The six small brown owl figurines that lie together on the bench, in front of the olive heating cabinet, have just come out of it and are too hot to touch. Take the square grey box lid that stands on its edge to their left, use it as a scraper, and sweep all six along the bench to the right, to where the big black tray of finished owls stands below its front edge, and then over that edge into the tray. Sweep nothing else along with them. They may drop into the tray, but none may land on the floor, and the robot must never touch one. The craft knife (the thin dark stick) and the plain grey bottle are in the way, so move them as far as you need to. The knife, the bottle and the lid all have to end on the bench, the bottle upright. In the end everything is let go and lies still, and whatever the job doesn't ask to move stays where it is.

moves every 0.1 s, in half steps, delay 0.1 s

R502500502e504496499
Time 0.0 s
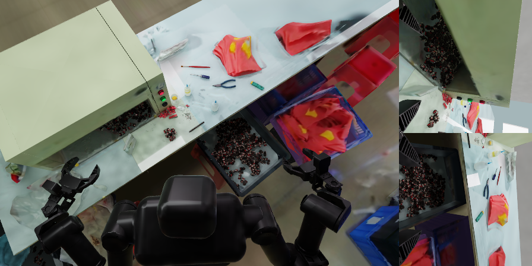C573 R605735302469560574592501539094e598735194 L385734293532526591594498467095e421740176

R507498506499498496500e515486499
R516496512496494489500e531470501
R520494521495490487500e547454502
R520494529493488484500e556440507
R520494537494486480500e562428514
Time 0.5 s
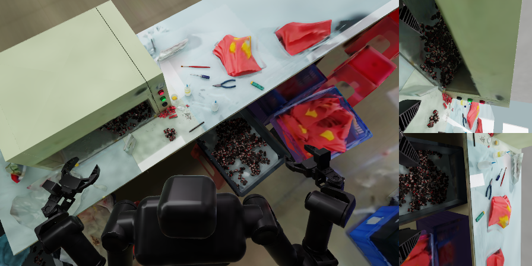C573 R608734306469565570589493545094e607726195 L385734293532526591594498467095e421740176

R513492550494482480500e566418525
R505494561494480482500e569410540
R492496572494478482500e567406556
R475504582493478486500e562406572
R455510590494476488500e554410588
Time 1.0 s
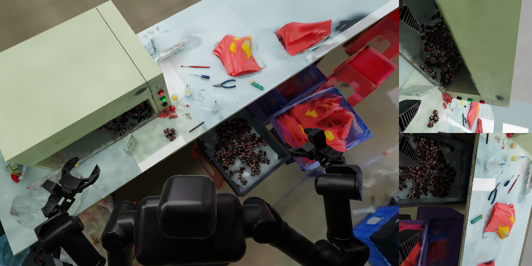C573 R606732324468572561577482562094e622705208 L385734293532526591594498467095e421740176

R437520594495474493500e541420600
R418530596496474499500e528432611
R403540593497478503500e516446619
R390550588496480507500e504462624
R378558577495480511500e492480625
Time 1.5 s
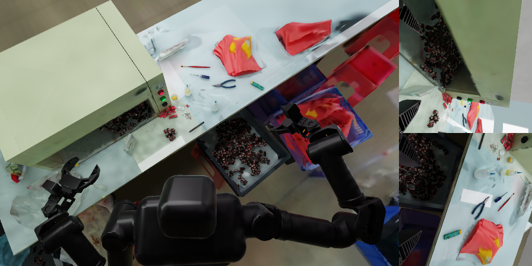C573 R579740351453572551560483578094e629689239 L385734293532526591594498467095e421740176

R374562568495484513500e483494619
R373568555493488515500e475508611
R377566544493490515500e469518600
R386560533494494515500e467524583
R402552525494496515500e468526567
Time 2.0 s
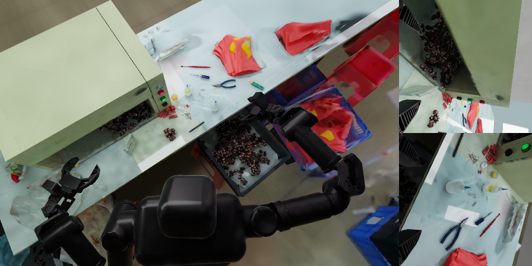C573 R550754363440567543554494584094e624690262 L385734293532526591594498467095e421740176

R419544514495498513500e472524551
R442532511496500509500e479520536
R466520505e487512522
R489506504e494504507
hold
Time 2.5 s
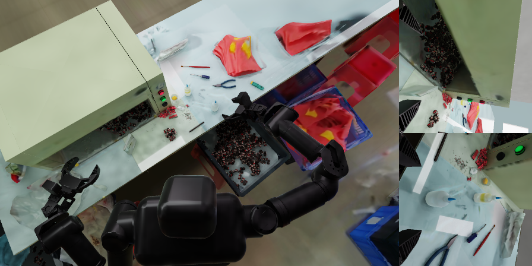C573 R537761365435565540553500585094e619694272 L385734293532526591594498467095e421740176

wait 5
R493508505
R486514509
R482518508500500500493
R484520509500500500493
R484522509498500500490
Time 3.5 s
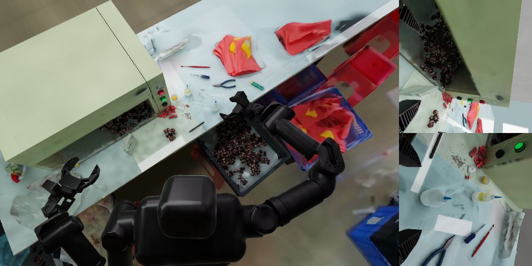C573 R533764368435564541553500585090e616696275 L385734293532526591594498467095e421740176

R486522509498500500493
R484520509500500500493
R484520509500500500495
R484520509500500500493
R488520509500500500495
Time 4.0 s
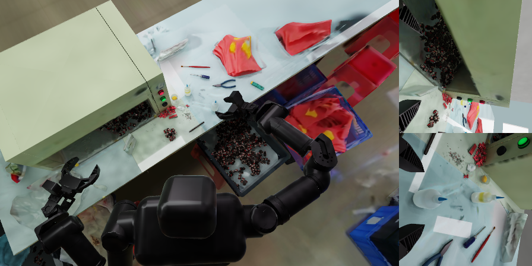C573 R529768371435564541553500585080e613698279 L385734293532526591594498467095e421740176

R493516505
R493514505498500498495
R490514506
R489514504
R493514505500500500495
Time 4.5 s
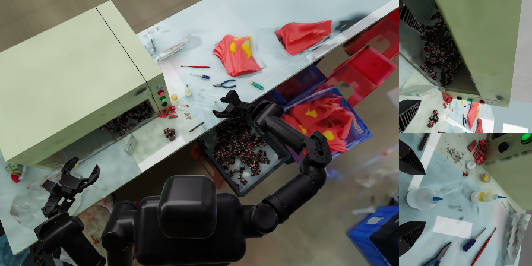C573 R526771372435564541553500585074e610700282 L385734293532526591594498467095e421740176

R493512505
R493512503
R493510503
R496508501
R500506500500500498460
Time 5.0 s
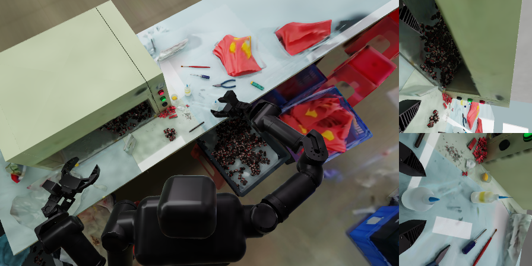C573 R524773374435564541554500584067e609701283 L385734293532526591594498467095e421740176

R502504500500500500460
R500504498500498500460
R500504498500498500460
R500502498500500500461
R500502498498500500461
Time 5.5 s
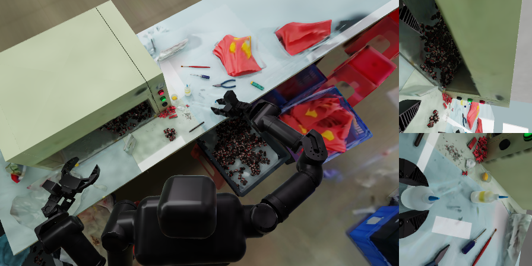C573 R524773374435564541553500585039e609701284 L385734293532526591594498467095e421740176

R500502498498500500461
R500492498
R500482498
R500474500
R501468504
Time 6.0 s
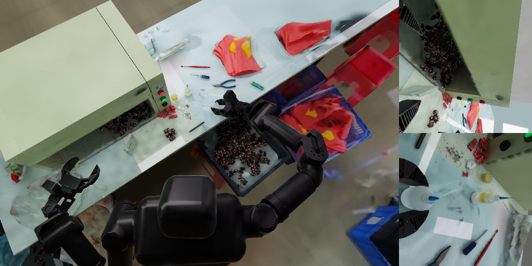C573 R524772373435565540553501585039e609700284 L385734293532526591594498467095e421740176

R499474504
R499484504
R499492504
R501492504
R501492504
R501492504
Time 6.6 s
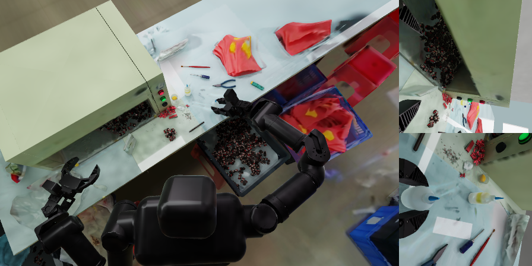C573 R524769373435565540553501585039e609699283 L385734293532526591594498467095e421740176

R500494502
hold
hold
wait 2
R496502507e494502507
R489504530e479504522
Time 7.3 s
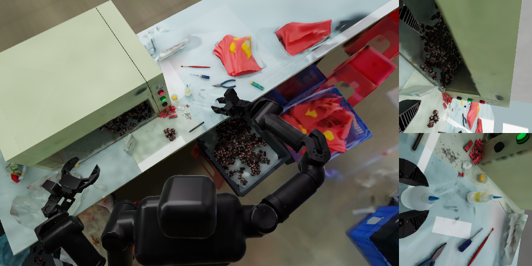C573 R524769374435564541553500585039e607699285 L385734293532526591594498467095e421740176

R477506556e456508541
R467506572e439508552
R461506581e425508557
R459502579e420508554
R462500569e424506544
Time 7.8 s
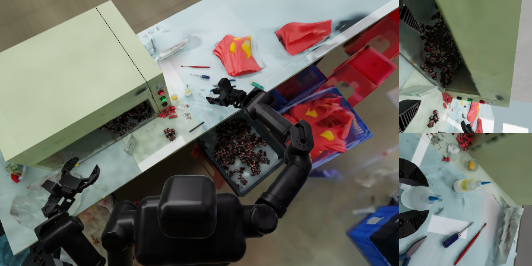C573 R515769391435564540553501585039e595701295 L385734293532526591594498467095e421740176

R467498554e437504533
R480498534e461502520
R494500515e484500507
R501502504
hold
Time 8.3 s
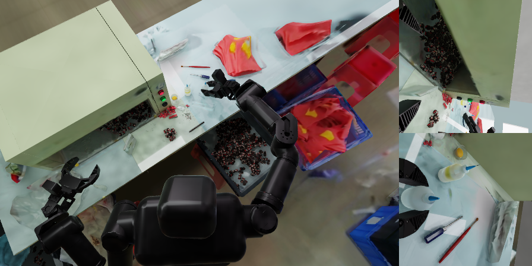C573 R510769399435564541554501584039e585702301 L385734293532526591594498467095e420740175

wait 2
R500512500 L509506504493500503500
R500520500 L516512510487498503500
R501526496 L522514511487498505495
R501526496 L523512509487500505495e477474484
R500516498500500498528 L523514509485500505493e471470485
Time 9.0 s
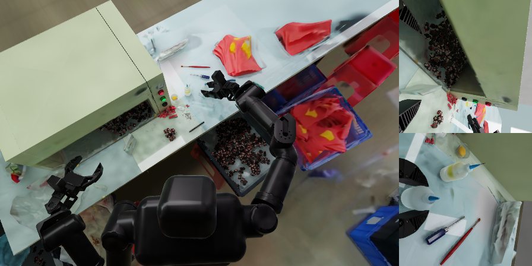C573 R510772399435564541553500585039e584703301 L389737295530535589595498469092e418738175

R500508498500500498528 L523516509485500505495
R498504500500500500525 L524514512485500505495
R498504500500500500511 L524514512485498505500
R505496495 L522512511486498507500
R512488491 L522510511487500505500e461482508
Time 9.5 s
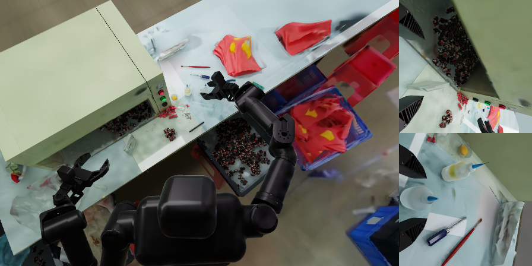C573 R510773398435564541553500585065e584703300 L394742298526549583596498471085e410734175

R518480492 L522510511487500505495e456482513
R516478493 L521514509484500507495
R516478493 L522512511487500505494
R516478491 L522508513488498506500
R516478491 L522510511487498505500
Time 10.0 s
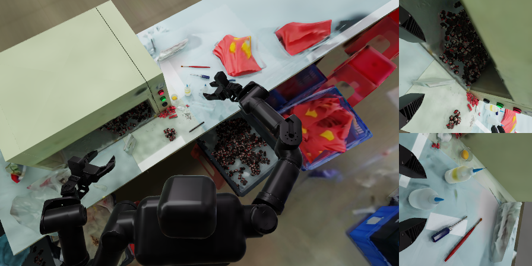C573 R515768395435565541553500585065e590700298 L400746300522562575596498474079e398733183

R514478493 L524508514487500505500e446492549
R514478493 L521506515488500506495e445488553
R514478493 L514510511487500505495
R509484496 L510504510493500503500
R509486498 L509500512495500503500e468480523
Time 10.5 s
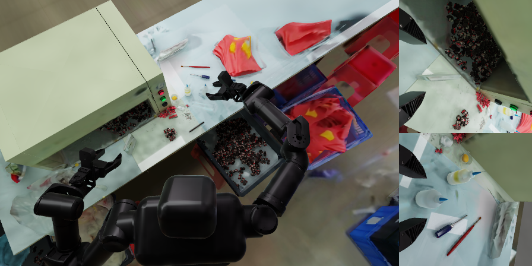C573 R518764394435565541553500585065e594698296 L404748303519570569597499474074e388732194

R509486496 L515508507491498502500e456454513
R511484496 L509512504489498502500
R509484496 L509512504489500502495
R509486496 L511510507491500502495e463436500
R509486496 L509510504491500502500e466430496
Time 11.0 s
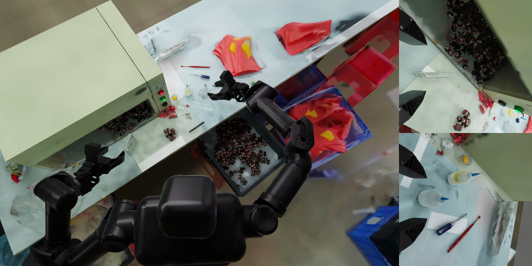C573 R520762392435565541553500585065e596696295 L408749305517574565597499475071e380723199

R507488495 L507514497489500504500
R507488497 L506510501491498502500
R505490497 L507508504494500501500
R505490497 L508508502496500501500
R505490497 L508506502496500501500e486464507
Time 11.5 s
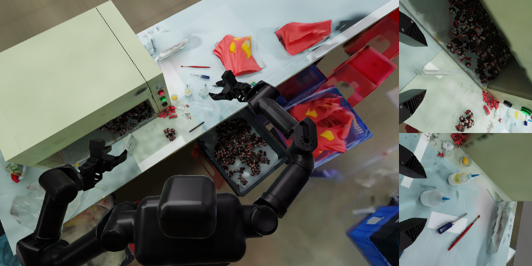C573 R521760391435565541553500585065e598695294 L410751306515578560597500476069e374712200

R506492499 L508506502494500501500e484462507
R506492499 L504506499493500503500
R504492499 L502504502
R502492498 L503502503498500502495
R502494498 L504504501498500500495
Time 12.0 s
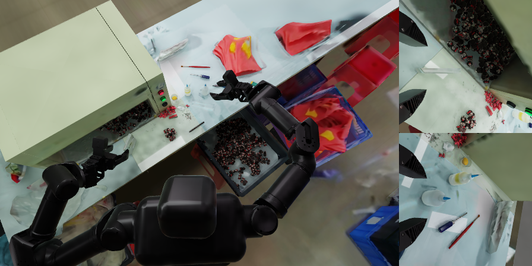C573 R522758391436565541553499585065e599695293 L411752306514581557597500476068e371707203

R502494498 L504504501498500500500
R504494499 L504504501496498501500
R504492499 L503504503
R504492499 L503506503
R502492498 L504504501496500501500
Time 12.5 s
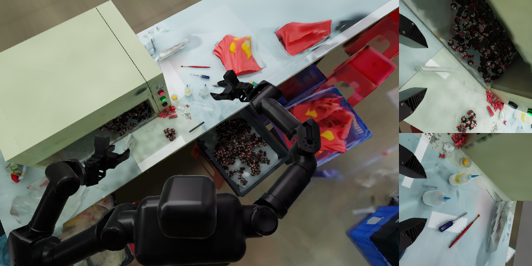C573 R523758390436565541553499585065e600694293 L412753307514582556597500477065e370705205

R503492497 L504504501e493482513
R503492497 L503504503
R504494499 L504504501496500501500
R502494500 L504502501
R502496500
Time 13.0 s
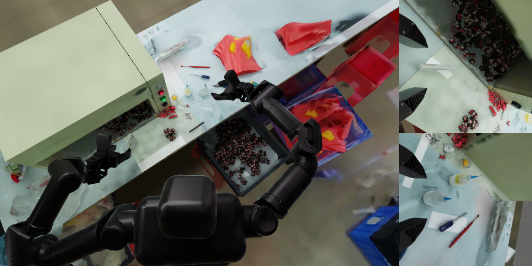C573 R524757390436565541553500585065e601694292 L413753307513584553597500476065e369702208

hold
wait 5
R483498492500492498500e495498505
R443498473505472495500e480490516
R394502441509448490500e463478528
R374516404509428479500e446468537
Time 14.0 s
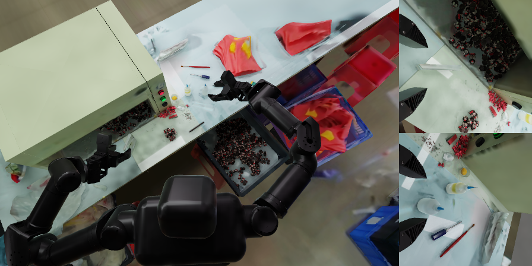C573 R513756384430565529535495594065e596691295 L413754307513584553597500477065e369702208

R383528375509412471500e436460539
R420542359507406463500e432454536
R470552362504412456500e434450528
R509552381502422455500e442452522
R534542413501438459500e452462514
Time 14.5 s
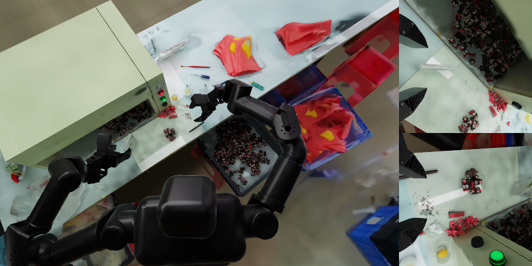C573 R496765349452586481454494588065e582681303 L413754307513584553597500477065e369702208

R533526452500464473500e472476508
R514510485500486490500e489490502
R505506497
R502504500
hold
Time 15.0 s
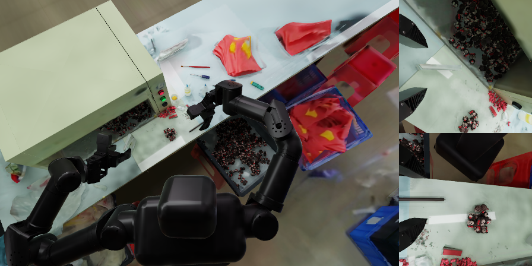C573 R500769343466591474440500580065e577677304 L413754307513584553597500477065e368702209

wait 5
R500508500 L501508506
R500512502 L502516511
R500516502500502500496 L506522512500502500494
R500516502 L506522512500502500494
R500516500500500500494 L504522509498502500493
R500516500 L504522511498502500495
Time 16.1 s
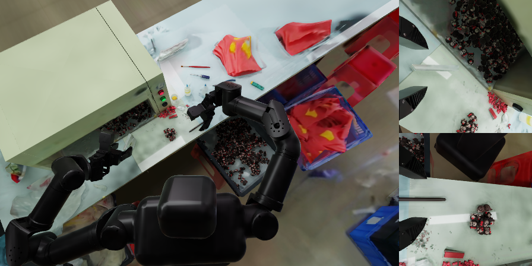C573 R500772343466591475440500580062e576679304 L413758311513584553597500476059e368701211

R500516502500500500495 L504522511500502500494
R500516502 L504524511
R500516502500502500495 L506524510498502500495
R500516502 L506522510
R500510500 L503514507
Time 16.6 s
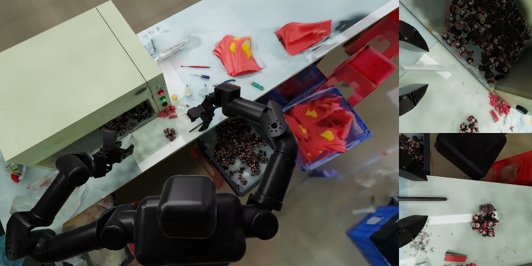C573 R500776343466591475440500580056e576681305 L414763314513584553597501475052e367700214

R500508500 L501514504
R500510502 L502516509
R500510500 L503514505
R500508500500500500495 L503514505500502500494
R498508502500500500495 L503514507500502498494
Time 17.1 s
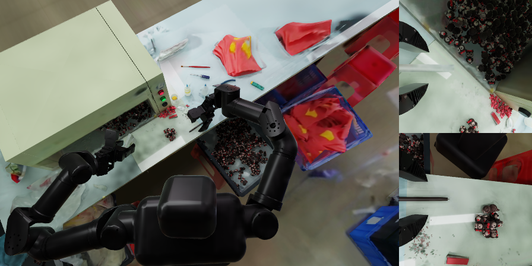C573 R500778343466591475440500580054e575683305 L415766316513584553597501474050e366699216

R498510502 L503514505498502500495
R500508500 L501510504
R500504500500500500460 L502506502500500500460
R500500502500500500460 L500502500500500500460
R500500502500500500460 L500502498500500500465
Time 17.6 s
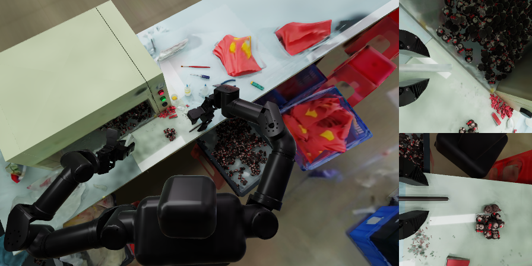C573 R500780344466591475440500580023e574684305 L415768317514584553597500474016e366699218

R500500500500500500476 L498502498500500500484
R500500498500500500490 L498502498500500500495
R500500498500500500493 L500502498500500500495
R500500500500500500493 L500502498500500500495
R500500500500500500493
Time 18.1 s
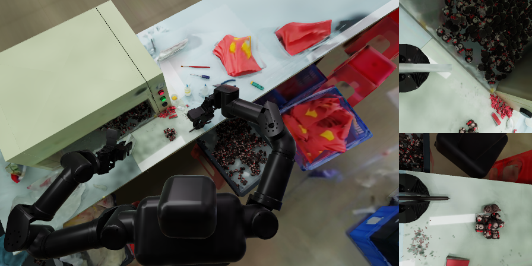C573 R500780344466591474440500580008e575683305 L415768317514584553597500474006e366699218

R500488500 L500494498
R500476500 L500486498
R500468502 L500480502
R500468502 L499476506
R498480502 L499484504
R498490502 L499490504
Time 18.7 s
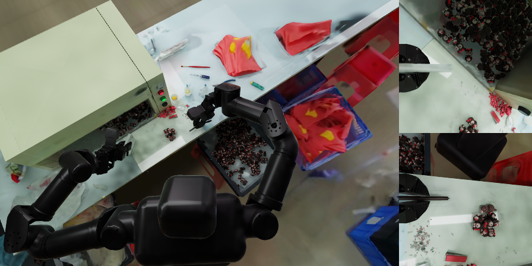C573 R500775344467591475440500580008e575681305 L415765317514584552597500474006e366699218

R498496500 L499494504
R498496500 L499496504
R498496500 L502496502
L502496502
L500496502
hold
